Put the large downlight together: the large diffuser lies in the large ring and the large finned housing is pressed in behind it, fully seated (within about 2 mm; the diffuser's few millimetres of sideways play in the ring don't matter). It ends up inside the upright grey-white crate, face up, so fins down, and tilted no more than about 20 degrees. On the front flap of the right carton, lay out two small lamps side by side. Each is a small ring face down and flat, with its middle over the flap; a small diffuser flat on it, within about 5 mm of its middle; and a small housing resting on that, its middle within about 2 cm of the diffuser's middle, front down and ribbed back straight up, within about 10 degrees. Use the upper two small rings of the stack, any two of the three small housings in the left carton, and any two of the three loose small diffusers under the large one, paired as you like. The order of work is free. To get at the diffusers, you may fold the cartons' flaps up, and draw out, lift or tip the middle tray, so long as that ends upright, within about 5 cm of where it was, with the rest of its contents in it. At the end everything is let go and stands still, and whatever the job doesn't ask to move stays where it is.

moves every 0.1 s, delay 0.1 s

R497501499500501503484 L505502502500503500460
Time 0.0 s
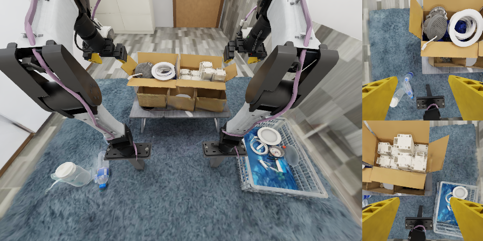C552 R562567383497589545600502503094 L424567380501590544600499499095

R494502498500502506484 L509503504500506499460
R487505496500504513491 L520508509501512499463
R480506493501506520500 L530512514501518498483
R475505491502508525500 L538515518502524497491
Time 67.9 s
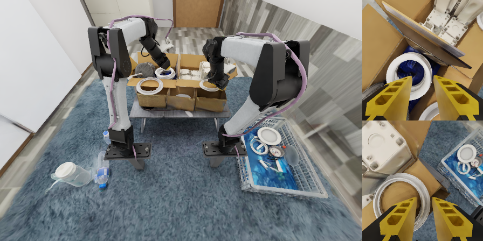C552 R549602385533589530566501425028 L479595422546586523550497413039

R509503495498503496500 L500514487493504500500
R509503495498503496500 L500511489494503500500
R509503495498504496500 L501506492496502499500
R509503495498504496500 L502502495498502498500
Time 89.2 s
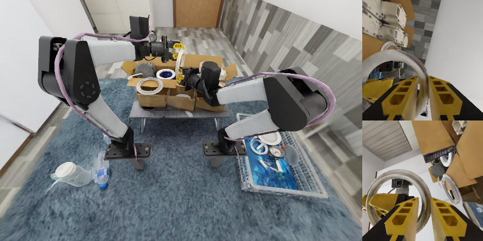C552 R493582388429503571480595477019 L503560394596514523508404526023

R499501499 L500498500500499500521
R501494500 L500499498
R501493501500501503500 L501499496
R501493501500501503500 L501499496502503500500
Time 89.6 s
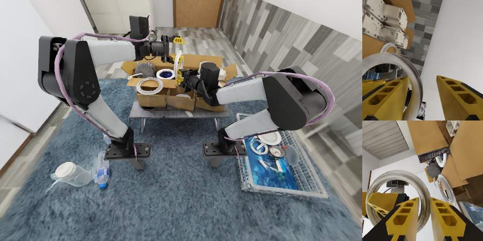C552 R492584388428506570485596475018 L503560396596514526506405529050

R501493501500501503500 L496498495502503500500
R501493501500501503500 L491497493503503500500
R501493501500501503500 L480496490503503500500
R501493501500501503500 L471494486503503500500
R504492500499502501500 L471494485503504501500
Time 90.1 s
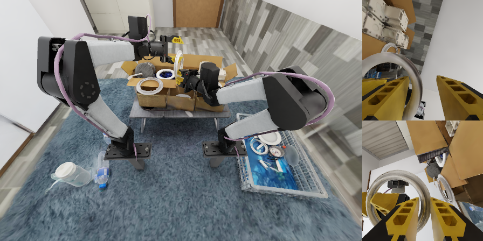C552 R492585388428507569485596475018 L500560396595514527506405530050

R506491499499502498500 L478496483503506501500
R512492498496503491500 L488501483504509502494
R517494497493504485500 L492503485505510504494
R521499496490504479500 L491504485510513507488
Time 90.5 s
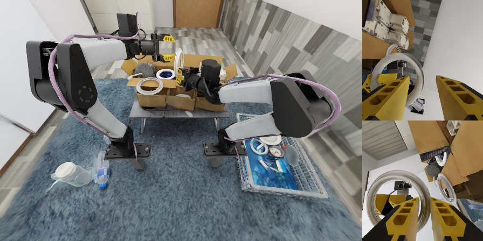C552 R493581386428510569488596473018 L492559395595515528506404529047

R525508495487505475500 L488503486514516510488
R527518495484506472500 L484504487518518512489
R528524494483506470500 L483511486518520513495
R528526495483507469500 L483516482517521514500
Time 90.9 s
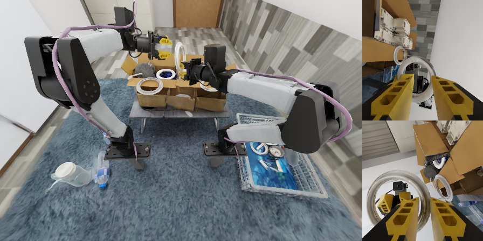C552 R497576385433529569505594466018 L488558395595522522519403515032

R528525497484507469500 L483517479516522513500
R526526499485508469500 L483514476516523512500
R524527499485508469500 L483512475516522511500
R523525499486508469500 L483510476517521510500
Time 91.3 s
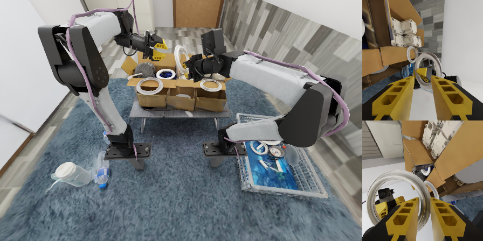C552 R502579385447553566527584453018 L482563395593535511536407494031

R523521499487507469500 L483509477518519510500
R524519500488508469500 L484507480520518508500
R525518499488508469500 L485506483521516506500
R526517499488508469500 L486505485522515505500
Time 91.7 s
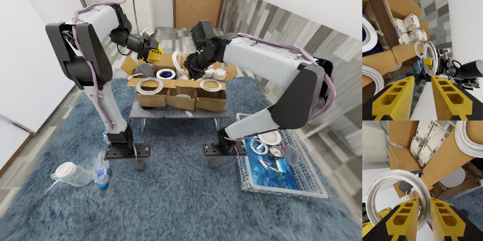C552 R505582385466573559545568442018 L477566392589545505544416470031

R527516498488508469500 L487504488523514505500
R528515498489508468500 L487503490523514506500
R528514497489508468500 L486503489523513507500
R529513497488508468500 L485502488522513508500
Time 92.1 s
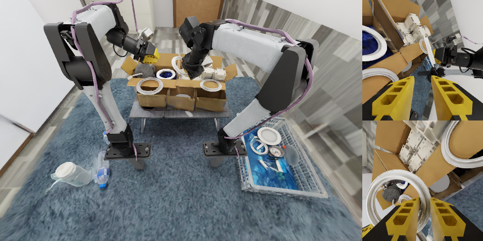C552 R508585386488585551557548434018 L472569391585552506547429447031

R530512497488508468500 L484502487522513510500
R530513497489508468500 L484502485521514511500
R530515497489507469504 L484503485519514513500
R527522502489506473500 L483504485517514514500
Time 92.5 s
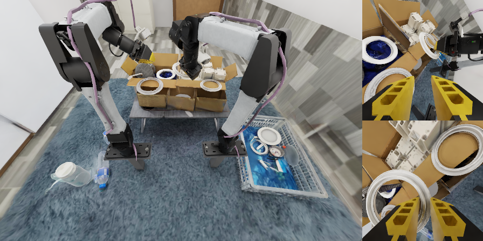C552 R511588387511590541564525427018 L466571391578561510548450428031

R525528507489505477500 L482505485516514515500
R521529509491505482500 L482505484515515516500
R519527509493504486500 L481505484514515517500
R518521507496503489500 L481506484513516518500
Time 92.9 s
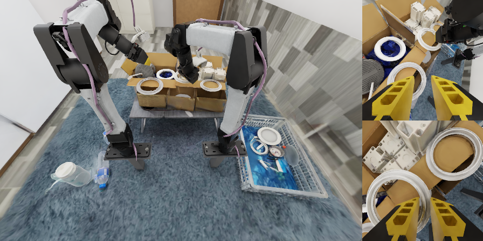C552 R513597389526591531565507424018 L461573390568572514547472416031

R516517505498502491500 L480507484511517518500
R515515503499501492500 L480507484510517517500
R516516501498502492500 L482506485507516515500
R516514500498502492500 L486504484505514512500
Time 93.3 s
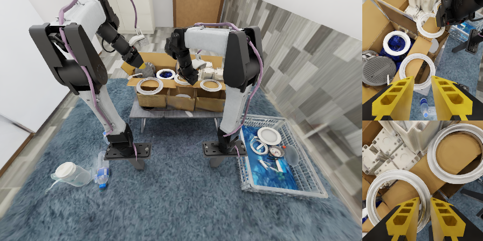C552 R513600390528591530565505424018 L454576390554583516540492409031

R516513499498502492500 L489503484503513510500
R516513499498502491500 L491502484502512508500
R516512498498502491500 L493502484501511506500
R516510498498502491515 L494501484500511505500
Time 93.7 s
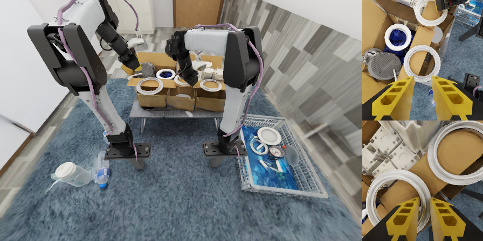C552 R513601391527591530565505424018 L450578389544588517532503405031

R516510498498502491515 L495501484500510504500
R516509498498502491510 L496501484499509503500
R516509497498502491500 L498501484499509502500
R516509497498502491500 L500500484498507500500
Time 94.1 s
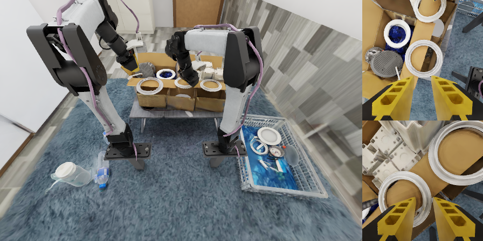C552 R513602391527591530565506424032 L447578389538591518526508404031

R516509497497502491500 L502499485497506499500
R516509497497502491500 L503499486497505497500
R516509497497502491500 L503498486497504497500
R516509497497502491500 L504498486497504497500
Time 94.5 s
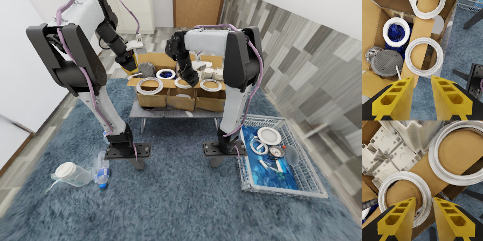C552 R513602391527591530565506424032 L446579389536591518524509403031

R516509497497502491500 L504498486497504496500
R515508496497502492500 L505498486497504496500
R512505496498501494500 L505498486497504496500
R508501497499501497500 L505498486497504496500
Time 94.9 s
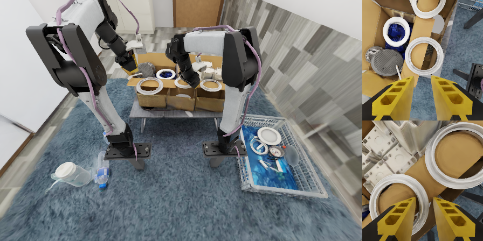C552 R515604391532590528564501423032 L446579389536592518524509403031

R505500498 L505498486497504496500
R504500498 L505498486497504496500
R504500498 L505498486497504496500
R504500498 L505498486497504496500
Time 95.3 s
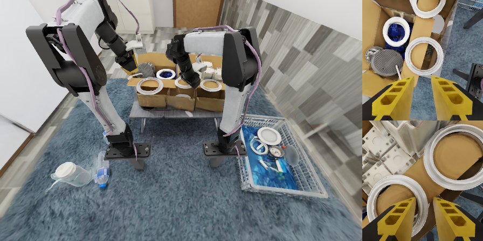C552 R516604391533590528564500423032 L446579388536592518524509403031

R504500498 L505498487497504496500
R504500498 L506498490497503496500
R504500498 L505499494498502497500
R503500498 L504499497499501497500
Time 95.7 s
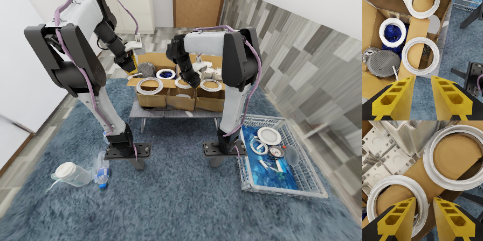C552 R516604391534590528564500423032 L446578386538591515521507403031

R503499498 L504499498
R502499498 L504499498
R502499498 L504499498
R501499498 L503499498
R501499498 L503499498
R501500498 L503500498
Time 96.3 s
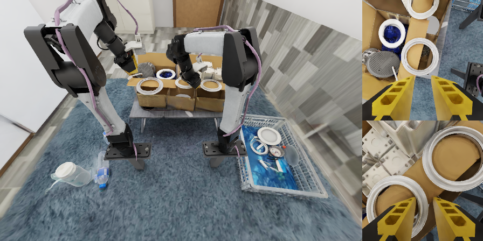C552 R517604391534590528564499423032 L447578386539591515521507402031

R501499498 L502500498
R501499498 L502500499
R501499498 L502499499
R501500498 L502499499
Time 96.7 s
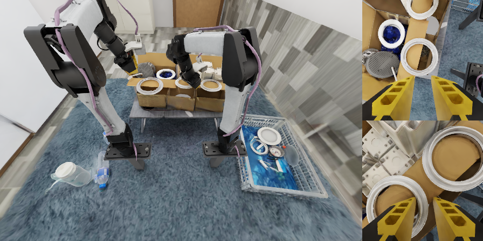C552 R517604391534590528564499423032 L447578385539591514521507402031

R500497499 L502499499
R500495499 L502499499
R499486500 L502499499
R497477502501500501500
R496465500505500503500
R497460495507500504500
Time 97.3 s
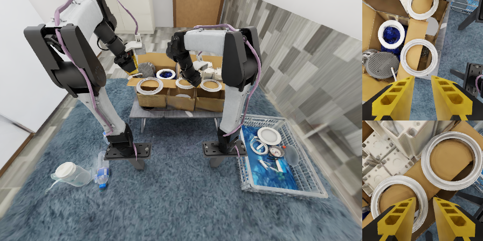C552 R517601391535590527564499423032 L447578385540591514521506402031

R499459483510500506500
R501454474514500508500
R500458474515500509500
R511467473515500512494 L507503499500502502500
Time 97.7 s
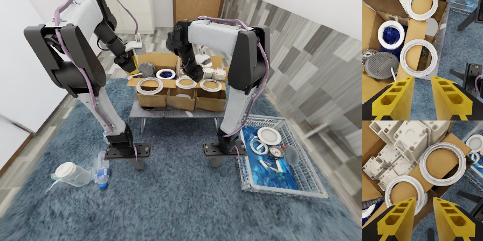C552 R517590386531589535564508423032 L447578385540591514521506402031

R520477477514500515494 L514506498500504502500
R526485483513499517488 L526512496500506504500
R525486492513498521488 L535516496500508506500
R520490499511496521488 L535517497501507507500
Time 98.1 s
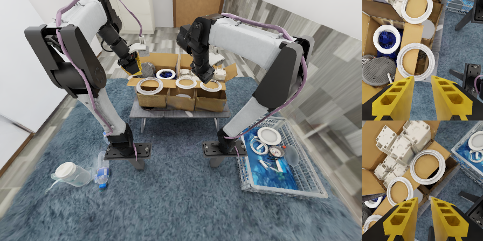C552 R527584376523587544561523424020 L453580383541591510514505401031

R515494502510493520491 L533517500502506508500
R511494503510491520493 L532518501502505509500
R511493503511490521495 L534519501502506509500
R500491505510490517500 L522514504502503507500
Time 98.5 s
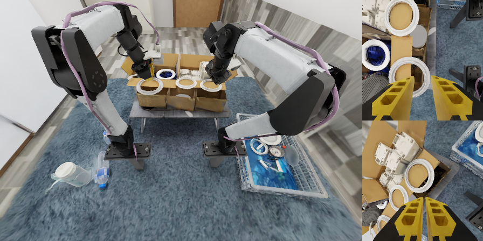C552 R540585374512586550554537424002 L467585379537593505501504400031

R500489506511488517500 L521516505502502507500
R502489507512487517500 L525519505502503508500
R512490505513489519500 L533524503501505509500
R516486503516487521500 L535529503501506508500
